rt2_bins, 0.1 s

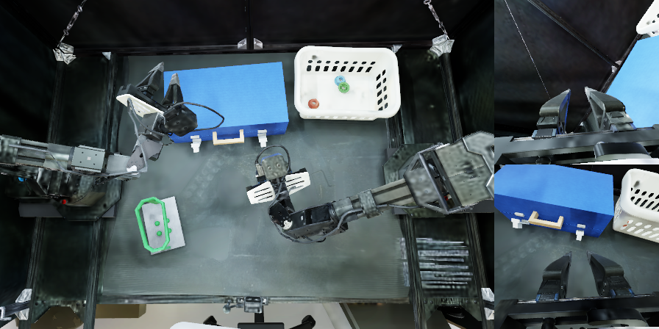R 42 -48 84, 78 19 -60, 29 -95 7, 29. L 194 173 285, 96 -26 -9, -22 -54 -81, 30. Camera -136 -5 860, 22 2 -98, -1 -100 -2

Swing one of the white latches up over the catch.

0 129 129 125 131 126 122 136 128 128 128 128 128 128 129
